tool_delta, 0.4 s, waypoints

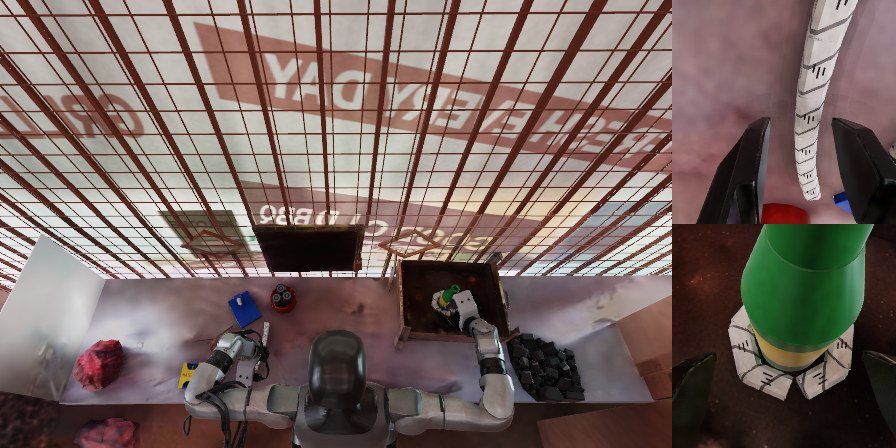R 330 1053 369, -24 69 68, 95 1 33, 81. L -255 1162 263, 5 99 13, -98 2 22, 35. Camera 1191, -1 84 54, 100 2 0

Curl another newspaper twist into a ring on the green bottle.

R500500500500500500501 L502503512498500501465
